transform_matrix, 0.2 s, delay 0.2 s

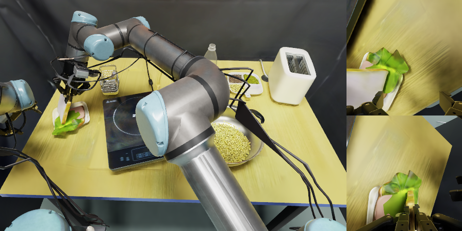R 494 437 124, -33 37 -87, -42 77 48, 9. L 396 547 101, 30 -23 -93, -72 58 -38, 87. Camera -110 28 723, 67 1 -74, 2 -100 1
right matrix: -0.846 -0.420 -0.328 0.494 -0.524 0.770 0.365 0.437 0.099 0.481 -0.871 0.124; gripper: 0.009
left matrix: -0.622 -0.725 0.297 0.396 -0.783 0.577 -0.232 0.547 -0.003 -0.377 -0.926 0.101; gripper: 0.087

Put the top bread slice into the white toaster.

right matrix: -0.846 -0.419 -0.329 0.491 -0.524 0.769 0.366 0.443 0.100 0.482 -0.871 0.157; gripper: 0.000
left matrix: -0.622 -0.724 0.299 0.396 -0.783 0.577 -0.232 0.547 -0.004 -0.378 -0.926 0.101
